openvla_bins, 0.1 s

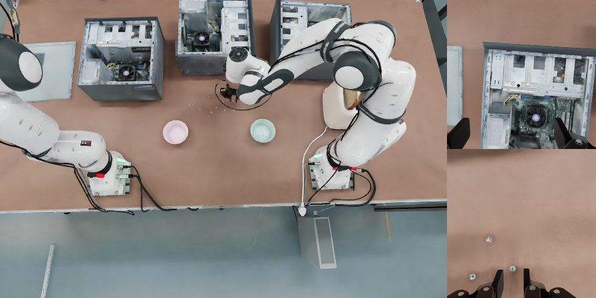R 51 -252 1224, 0 27 96, 100 5 -1, 26. L -559 -609 861, 0 18 98, 99 -10 2, 89. Camera 1144, 1 -26 -97

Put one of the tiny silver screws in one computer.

128 128 128 128 128 128 75 128 128 128 128 128 128 255
